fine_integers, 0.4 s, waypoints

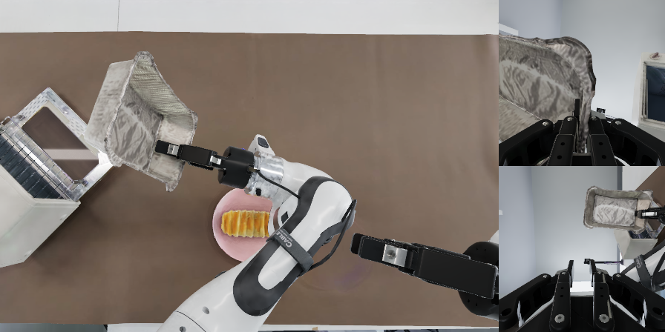R 404 -124 534, 25 97 -1, -2 -1 -100, 26. L 547 154 312, 22 92 32, 11 30 -95, 7. Camera 451 -3 874, 11 1 -99, 0 -100 0
40444,-12440,53386,-15713,2095,-1811,2590,54747,15366,31240,-12453,1237,-2368,671

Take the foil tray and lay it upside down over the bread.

43651,-7131,54663,-15143,2155,-2282,2568,53076,15919,35779,-9731,859,-2765,702
